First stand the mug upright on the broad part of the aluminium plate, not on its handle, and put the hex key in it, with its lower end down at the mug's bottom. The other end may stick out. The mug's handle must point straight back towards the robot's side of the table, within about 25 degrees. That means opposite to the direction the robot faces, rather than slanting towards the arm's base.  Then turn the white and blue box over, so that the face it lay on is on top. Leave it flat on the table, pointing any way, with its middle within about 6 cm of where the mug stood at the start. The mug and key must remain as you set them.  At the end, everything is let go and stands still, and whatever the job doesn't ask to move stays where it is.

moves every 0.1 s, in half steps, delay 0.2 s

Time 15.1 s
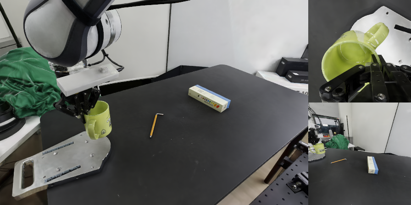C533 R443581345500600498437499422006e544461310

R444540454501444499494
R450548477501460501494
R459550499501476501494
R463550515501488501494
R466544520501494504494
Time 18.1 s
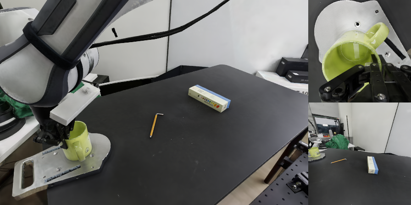C533 R433594332500600499476499403017e535471311

R504500499500500500518
R504500499500500500508
R504490499
R503480500
R501454499
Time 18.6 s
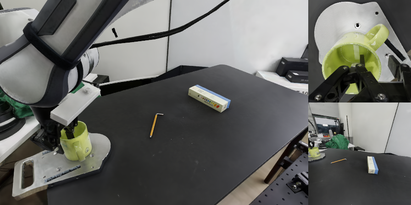C533 R433594332501600499476499403044e536470311

R501428499
R510406504499506499500
R517392508497510497500
R546404533494528494500
R569422556493542493500
R599452588490562490500
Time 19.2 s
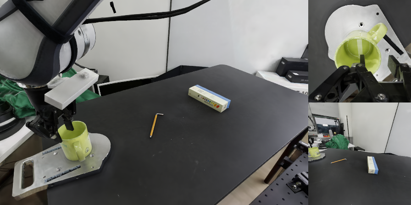C533 R435582335502600501473501404044e539465309

R621478608490576487500
R633494619487584487500
R636502619486588486500
R631506614484588487500
R627510610483588489500
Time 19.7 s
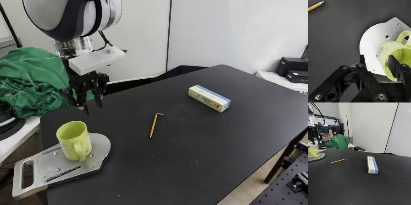C533 R453575354509599493438500421044e547460312

R623514609483588492500
R617518609482588493500
R613526610482588496500
R609534612480588497500
R595542606480582500500
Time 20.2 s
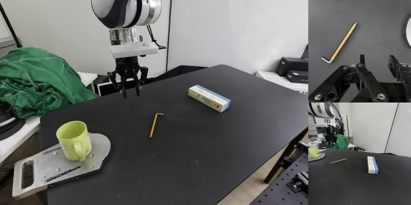C533 R480577378508597479407500464044e555460320

R580544601480574500500
R549538579484558502500
R522530558487542502500
R495520531493526501500
R478512514494516500500
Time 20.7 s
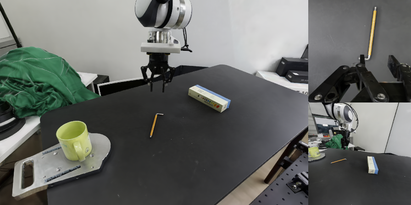C533 R502583397497595468400500509044e562463329

R472506506496510501500
R473504505496506501500
R476504505496506501500
R479506504496506501500
R482506504
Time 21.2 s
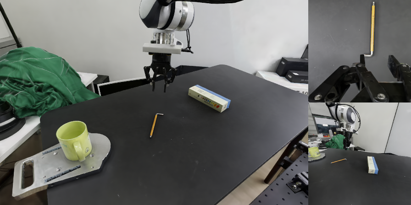C533 R503584399495594467401500516044e563465331

R487506504
R492504503
hold
hold
R501496499
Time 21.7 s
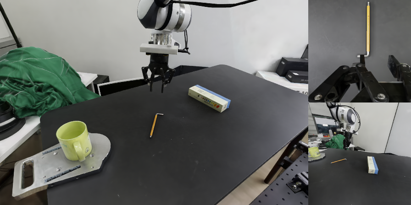C533 R500585400494594465402500518044e562468332

R501496499
R503498497
R503498497
R503498497
R503498497
R503498497
R503498497
R503506494
R504514493
R504540487
R504562482
R500590477
R498610476
